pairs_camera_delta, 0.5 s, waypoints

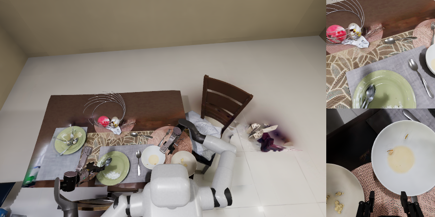R 25 314 1269, -34 73 59, -78 -57 26, 46. L -412 360 1086, 19 0 98, 96 22 -18, 71. Camera 1373, -3 -55 -83

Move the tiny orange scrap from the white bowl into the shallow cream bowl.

R: position x=-50 y=+31 z=-7 rotation rx=+6.8 ry=-15.5 rz=-30.4 grip=-24
